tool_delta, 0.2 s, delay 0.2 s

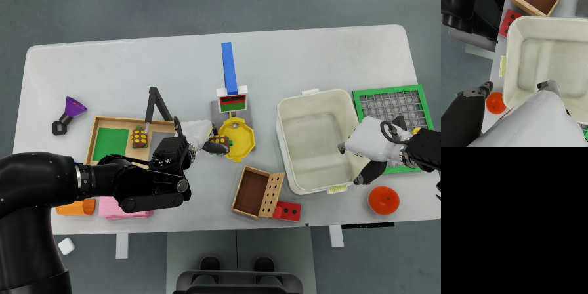R 254 737 179, -9 98 -18, -27 15 95, 60, tips 41 84 228, 50 164 224, 11 109 168, -6 123 161, -22 138 155. L -45 819 253, 51 86 3, -51 28 81, 44, tips -41 91 230, -51 154 229, -16 105 170, 1 120 164, 17 134 159. Camera 869, -5 96 29, 100 5 0

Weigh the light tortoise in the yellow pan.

R500500500500500500499t500500500 L482501507498497501487t499499500i500500500m500500500
